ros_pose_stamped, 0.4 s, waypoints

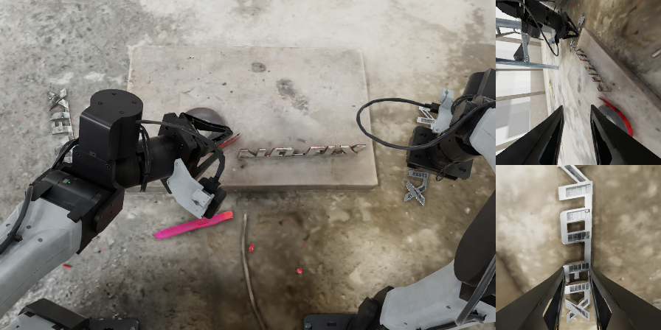R 296 -369 -16, 19 -6 -98, -32 -95 0, 36. L 273 4 118, 42 -79 -44, -33 32 -89, 40. Camera 2 2 700, 37 -6 -93, -2 -100 6
right_pose: {position: {x: 0.2964, y: -0.3688, z: -0.0158}, orientation: {x: 0.982, y: -0.159, z: 0.100, w: 0.017}}
right_gripper: {position: 0.0361}
left_pose: {position: {x: 0.2733, y: 0.0041, z: 0.1178}, orientation: {x: -0.266, y: 0.806, z: -0.521, w: 0.092}}
left_gripper: {position: 0.0397}

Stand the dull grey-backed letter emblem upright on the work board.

right_pose: {position: {x: 0.2917, y: -0.3055, z: 0.0731}, orientation: {x: 0.993, y: -0.016, z: 0.105, w: -0.053}}
right_gripper: {position: 0.0243}
left_pose: {position: {x: 0.2762, y: 0.0034, z: 0.1262}, orientation: {x: -0.261, y: 0.801, z: -0.530, w: 0.101}}
left_gripper: {position: 0.0402}
